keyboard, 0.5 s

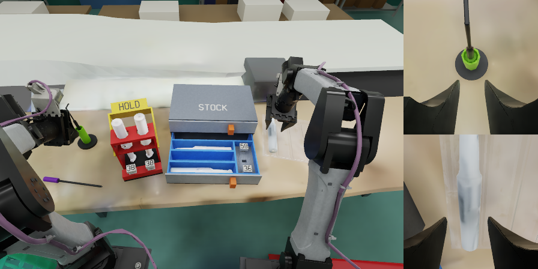R 281 568 512, 5 95 30, 98 1 -18, 50. L -403 520 427, 3 56 83, 100 1 -4, 31. Camera 628, 2 77 64, 100 -2 0

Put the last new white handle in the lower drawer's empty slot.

R> d2 f16 k1
